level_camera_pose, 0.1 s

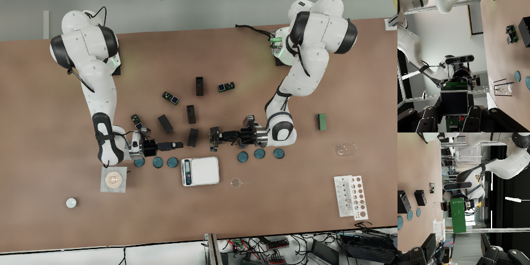R -74 1240 79, 99 -2 10, -2 -100 1, 69. L 80 1250 115, -100 1 -3, 1 99 -11, 35. Camera 1525, 0 99 11, 100 0 0
R482810270599498510498400501069 L520813279400501497501599489035

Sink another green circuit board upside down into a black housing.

R488810269600500509500400500068 L517810281400501493501600497000
